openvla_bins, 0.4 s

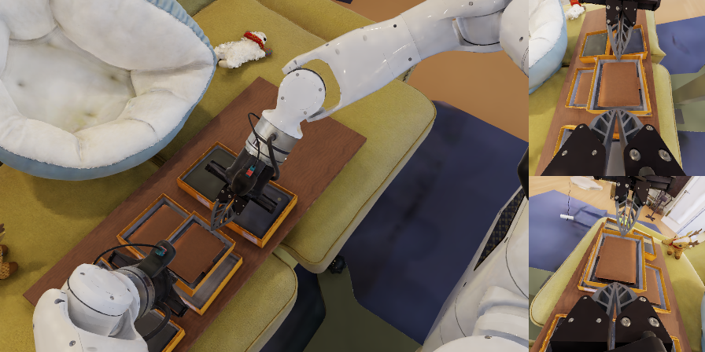R -86 88 992, -53 80 26, -83 -55 0, 0. L -169 172 913, 17 3 99, 80 58 -16, 0. Camera 974, 0 -55 -83

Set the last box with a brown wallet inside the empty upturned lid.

130 140 138 128 128 130 0 130 140 138 129 129 130 0
